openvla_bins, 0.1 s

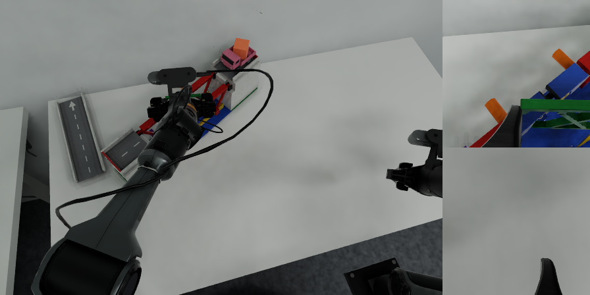R 405 64 649, 7 3 100, 99 15 -8, 44. L -89 -109 706, -8 -36 93, 99 -9 5, 83. Camera 740, 0 -43 -90

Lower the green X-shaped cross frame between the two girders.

128 128 128 128 128 128 113 127 128 128 129 131 135 184
